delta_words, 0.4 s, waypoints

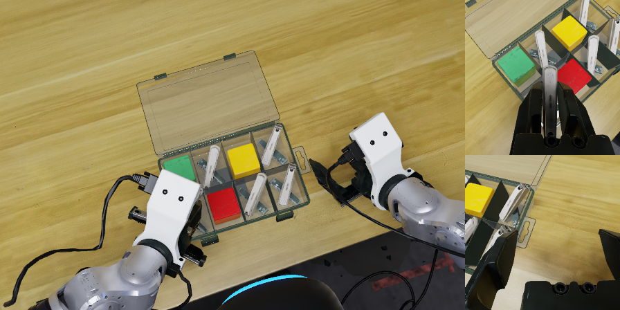R 149 841 257, -47 59 66, 82 1 58, 79. L -56 822 173, 30 68 67, 91 0 -41, 14. Camera 918, 0 96 28, 100 0 0

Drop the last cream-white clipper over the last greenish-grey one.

R right 27 up 4 away 15 tipaway 1 cw 2 open 2 L right 2 down 15 away 7 ccw 7 close 14
